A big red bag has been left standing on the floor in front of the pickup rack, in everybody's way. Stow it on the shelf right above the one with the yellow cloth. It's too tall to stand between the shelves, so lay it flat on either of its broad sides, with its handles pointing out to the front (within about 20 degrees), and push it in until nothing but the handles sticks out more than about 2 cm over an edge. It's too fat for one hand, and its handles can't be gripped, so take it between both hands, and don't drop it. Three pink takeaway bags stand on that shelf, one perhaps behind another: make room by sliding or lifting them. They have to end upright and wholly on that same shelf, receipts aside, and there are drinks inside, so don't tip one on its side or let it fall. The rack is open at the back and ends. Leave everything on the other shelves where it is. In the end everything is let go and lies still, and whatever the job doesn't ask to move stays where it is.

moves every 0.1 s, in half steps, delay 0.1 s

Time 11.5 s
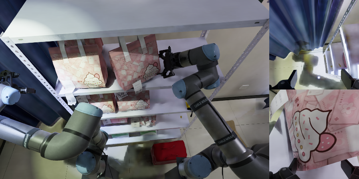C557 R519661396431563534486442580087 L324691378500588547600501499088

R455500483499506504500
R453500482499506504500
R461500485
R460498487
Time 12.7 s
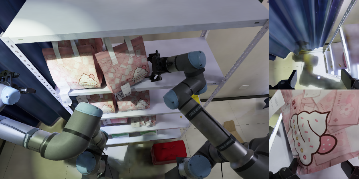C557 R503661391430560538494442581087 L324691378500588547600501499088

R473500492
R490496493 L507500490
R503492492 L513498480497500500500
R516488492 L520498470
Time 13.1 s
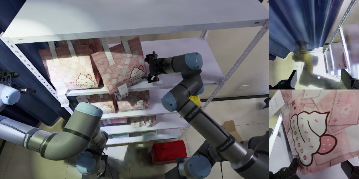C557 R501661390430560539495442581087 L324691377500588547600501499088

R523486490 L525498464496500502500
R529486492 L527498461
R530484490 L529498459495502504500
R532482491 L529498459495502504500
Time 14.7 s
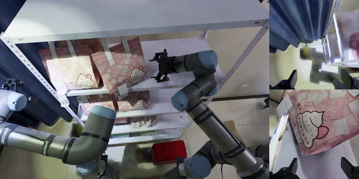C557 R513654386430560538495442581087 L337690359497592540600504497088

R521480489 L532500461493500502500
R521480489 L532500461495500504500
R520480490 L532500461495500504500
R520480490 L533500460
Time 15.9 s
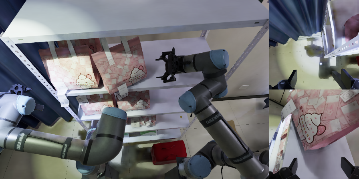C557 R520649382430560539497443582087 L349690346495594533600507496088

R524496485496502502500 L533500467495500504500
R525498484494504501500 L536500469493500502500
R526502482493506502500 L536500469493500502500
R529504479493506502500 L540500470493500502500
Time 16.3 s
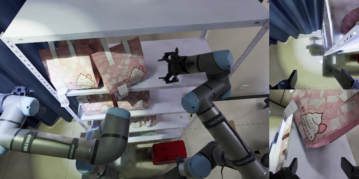C557 R522649380430560539498444583087 L352689342493595531600508496088

R530506480493506502500 L540500470492502504500
R531508479493506502500 L542500471492502504500
R531508479492506501500 L542502471492502504500
R530508477492506501500 L542502471492502504500
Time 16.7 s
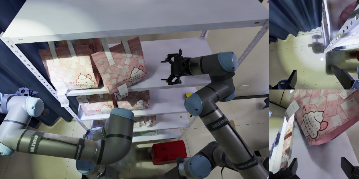C557 R526649377430560539501446584087 L358689338492596528599510495088

R529508479492506501500 L539502472493500502500
R530510477492508501500 L539502475493502502500
R531514476490508503500 L541502479494502505500
R532516474490510503500 L544502481494502505500
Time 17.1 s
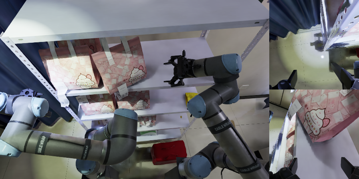C557 R529650375431561539503449586087 L362689336491596525599511495088

R532518474490510503500 L546502482492502504500
R532518474490510503500 L546502482492502504500
R535518474489510504500 L548502483492502504500
R535518474489510504500 L548502483492502504500
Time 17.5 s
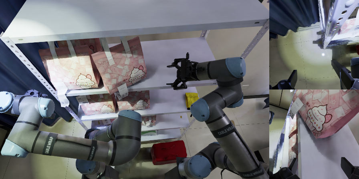C557 R533652372432562539508453588087 L368690333489597522599513493088

R532516474490508503500 L545502484492502504500
R532520474490508503500 L545502487492504504500
R532522474490510503500 L546502489492504504500
R532524474488510503500 L548502493495504504500
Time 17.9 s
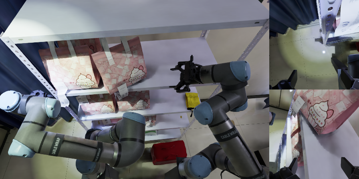C557 R537654369432562539511456589087 L372690332488597519599514492088

R533526473488512503500 L549504495495504504500
R533526473488512503500 L549504495495504504500
R533526473488512503500 L549504495494504505500
R535526474488512503500 L549504495492506504500
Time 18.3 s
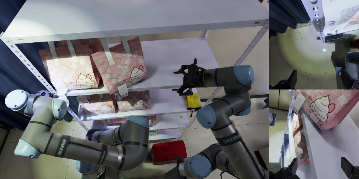C557 R541657365433564539516461591087 L379690331486598517598515490088

R531524476489510504500 L545504494493504502500
R531526476489510504500 L544504495495506504500
R531526476489510504500 L542506497495506504500
R531528476488512503500 L544506498496506502500
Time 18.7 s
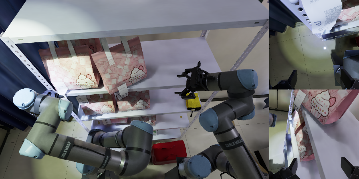C557 R544660363434564539520465591087 L384690330485598515598516487088

R531530476488512503500 L546506499496506502500
R531532476488512503500 L546506499496506502500
R531532476488512503500 L547506501496506502500
R531532476488512503500 L547508501495508504500
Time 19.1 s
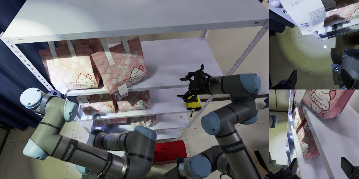C557 R548664359435565539526471592087 L390691330485598513597517484088

R526526479490510503500 L537506501496506502500
R526528479490512503500 L537508501498506503500
R526530482490512503500 L536508502498506503500
R527534481488512503500 L539510502498508503500
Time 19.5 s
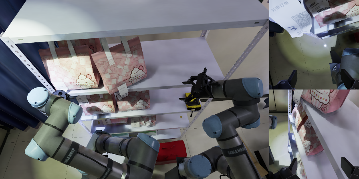C557 R552667357436566539530475592087 L394692330484598512597518481088

R529536482488514503500 L539510502498508503500
R529536482488514503500 L542510501499508502500
R530536480488514503500 L542510501499508502500
R529536479488514503500 L542510501499508502500
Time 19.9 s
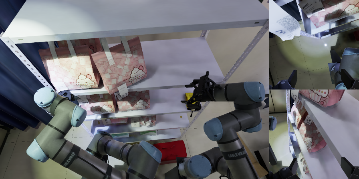C557 R555671355437567539535479591087 L399693331484598512596519478088

R529538482488514503500 L542512501499508502500
R528540483488514503500 L539514502499508502500
R526542485486514505500 L539514502499508502500
R527542488486514505500 L539516502500508503500
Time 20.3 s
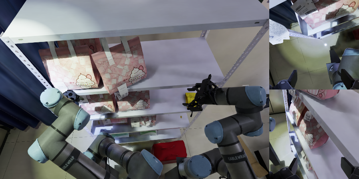C557 R558676353439568540541485590087 L404695331484598512595519474088

R527542488485514504500 L540516500500508503500
R526542489486514502500 L540516500500510503500
R524540488488512503500 L537516501500508503500
R523542490488512503500 L537518501500508503500
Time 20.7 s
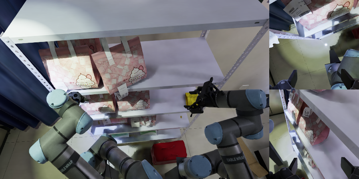C557 R561680352440570539546490588087 L408696331483598513594520471088

R523542493488512503500 L534520501500508503500
R523544493488514503500 L534522501499508502500
R525544494488514503500 L534524501500508500500
R525544494488514503500 L534524501500508500500
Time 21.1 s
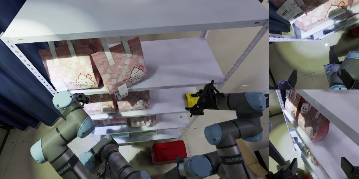C557 R564685351441571539550495586087 L413698331483598513593521468088

R525544494486514502500 L536526499502508501500
R522542494488514503500 L533524500502508501500
R521542496488514503500 L533526500502508501500
R522542497488514503500 L532528501500508500500
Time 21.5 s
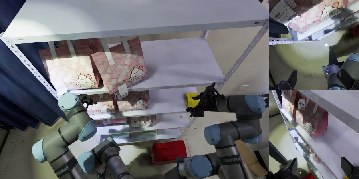C557 R567690350442572538555500583087 L417701331483598514591521465088

R522544497488514503500 L532530501500508500500
R522544497488514503500 L530532503500508500500
R522544497488514503500 L530534503499508502500
R522544497486514502500 L530534503499508502500
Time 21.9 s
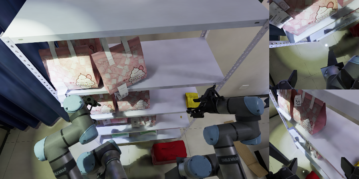C557 R569695350444574538560505580087 L420705331483598515590521462088

R521544499488512503500 L529534502500508503500
R521544499488512503500 L529534502500506500500
R521544499488512503500 L528534503500506500500
R520542500489512502500 L526534502
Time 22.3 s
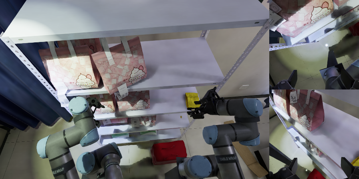C557 R572701349445575537565510576087 L424709332483597515589521459088

R520538500489512502500 L525532504500506500500
R517536500489510502500 L522530504
R517532500492510501500 L520528503
R514530501492508501500 L518526503500504500500
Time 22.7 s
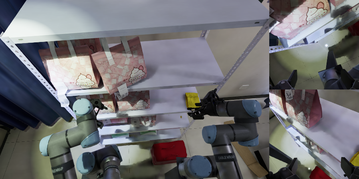C557 R574706349446576536568514572087 L427713332484597515588521457088

R513526500492508501500 L516524502
R512524501493508502500 L513522502500504500500
R510522500494506501500 L513520502
R510520500494506501500 L512518501
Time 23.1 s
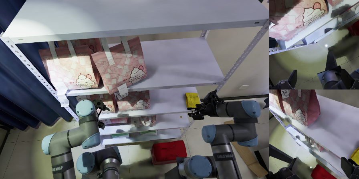C557 R575708349447577535570516570087 L429715332484597516587521456088

R507518500494506501500 L512516501499504502500
R507516500496504502500 L509514502
R507514500496504502500 L509512502
R507512500 L506512502
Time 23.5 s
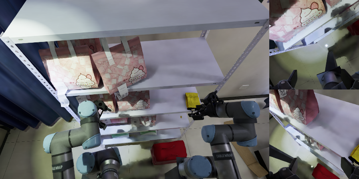C557 R576710349447577535571518568087 L430717333484597516587522455088

R506512499497504500500 L506510502
R504510501 L506510502
R504510501 L506510502
R504510501497504500500 L504508501
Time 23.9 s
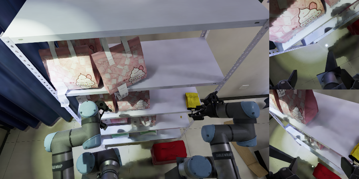C557 R577712349447578535572519567087 L431719333484597516586522454088

R504508501 L504508501500502500500
R504508501 L504508501
R504508501 L504508501
R504508501497502500500 L504508501
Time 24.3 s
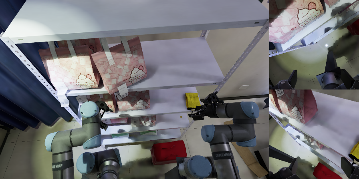C557 R578713349448578535573520566087 L432719333484597516586522454088

R504508501 L504508501
R504508501 L504508501
R506510499497502500500 L504508501
R504510498 L504508501
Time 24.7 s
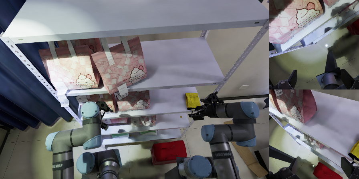C557 R578714350448578534573520565087 L432720333484597516586522454088

R503508500 L504506501
R503506500 L503504500
hold
hold
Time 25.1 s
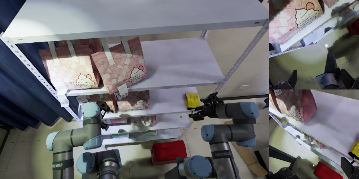C557 R578714349448578534573521565087 L433721333484597516586522454088

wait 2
R464472505501502498500
R424444510502502494500
R389418514505504494500
R366400519508504493500
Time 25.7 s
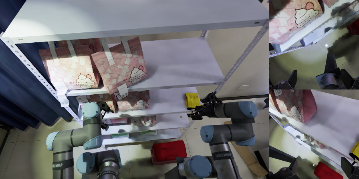C557 R575713350449579534574520564087 L433721333484597516586522454088

R351392518509506494500
R383414512508504499500
R379412511510506500500
R374410510512506501500
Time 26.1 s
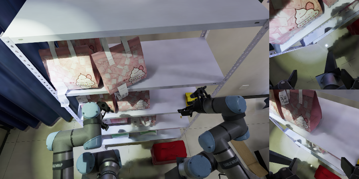C557 R559702352452580537576516563087 L433721333484597516586522454088

R360404509513508502500
R378416505512506501500
R400432502510506503500
R423448499508504503500
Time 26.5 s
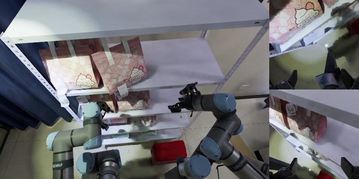C557 R542690354453578542578513562087 L433721333484597516586522454088

R440460500508504503500
R448466499506504502500
R453470499506504502500
R454470501506504502500
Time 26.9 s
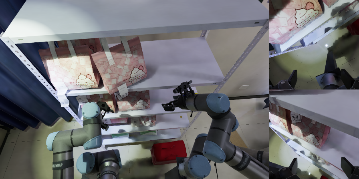C557 R535686354453576545578512561087 L433721333484597516586522454088

R457472500
R458474499504502501500
R458474499504502501500
R457474497506504502500
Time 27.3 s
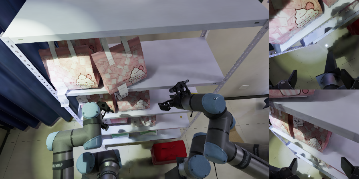C557 R530683354453575547579511560087 L433721333484597516586522454088

R457474497506504502500
R457474497506504502500
R455474496506504502500
R455474496506504502500
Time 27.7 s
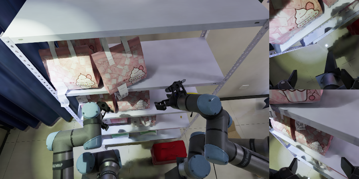C557 R526680353454573550580510559087 L433721333484597516586522454088

R457474497506504502500
R458474496507504500500
R458474496507504500500
R456474495509504502500
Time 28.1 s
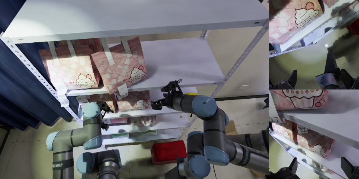C557 R520678353454572552581509558087 L433721333484597516586522454088

R456474495508504503500
R456476495508504503500
R456476495508504503500
R455476493508504503500
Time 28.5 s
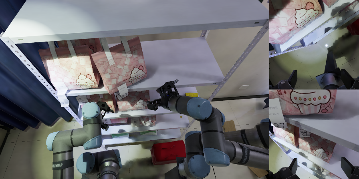C557 R515675353455570555582508557087 L433721333484597516586522454088

R456476495509504502500
R456476495509504502500
R458476493509506502500
R456476492509506502500
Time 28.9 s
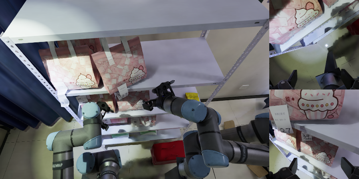C557 R510672352455568559583506556087 L433721333484597516586522454088

R456476492508506503500
R454478491508506503500
R453478492509504504500
R453478492510504503500
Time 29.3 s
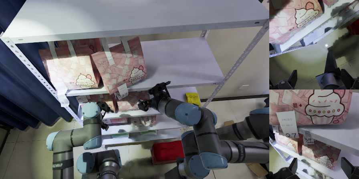C557 R504670351456565562584505554087 L433721333484597516586522454088

R456478492510504503500
R458478493510506503500
R456480492510506503500
R455480493510506503500
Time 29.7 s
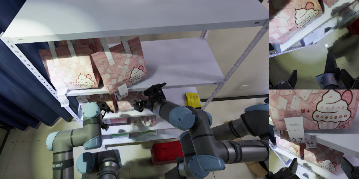C557 R500668350457562565585504552087 L433721333484597516586522454088

R455480493510506503500
R452480494510506503500
R452480494510506503500
R452482494510506503500
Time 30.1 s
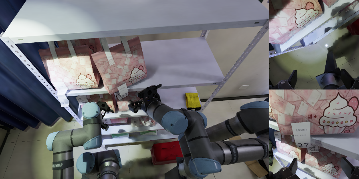C557 R494666350458559569586502550087 L433721333484597516586522454088

R455482493509506504500
R456488499509504504500
R456492505508504503500
R458494509508504503500
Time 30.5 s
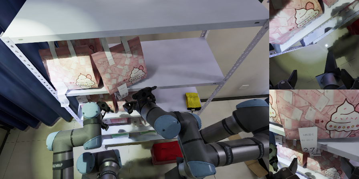C557 R489664349459555573588501548087 L433721333484597516586522454088

R460498513508504503500
R465498513508504503500
R468500513506504502500
R469502511506504502500
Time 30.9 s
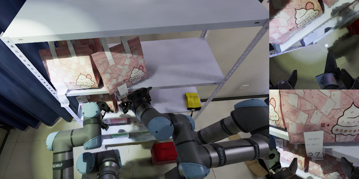C557 R484664351460553575588501547087 L433721333484597516586522454088

R473502509
R476500509
R478500509504502501500
R481500508
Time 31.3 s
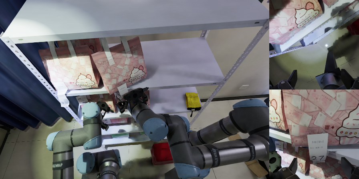C557 R480664352460551576589500546087 L433721333484597516586522454088

R482498507
R487500508
R490502510
R493502510
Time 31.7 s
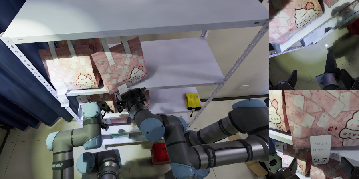C557 R478664353461550577589500545087 L433721333484597516586522454088

R496504509
R496504509
R497504508
R497504508
